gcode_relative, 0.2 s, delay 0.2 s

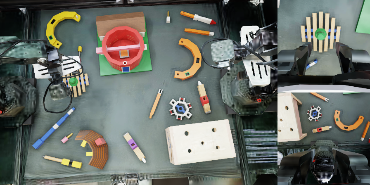R 1 -317 298, -2 6 -100, 100 -1 -2, 38. L 75 217 111, 1 -3 -100, 18 -98 3, 46. Camera -191 -26 901, 23 -2 -97, -5 -100 0

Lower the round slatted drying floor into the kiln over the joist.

T1 G91 G1 X0.0 Y0.0 Z0.0 A0.3 B0.0 C-0.4 S38.3
T2 G91 G1 X-0.2 Y0.1 Z-6.4 A0.2 B0.0 C0.0 S47.8
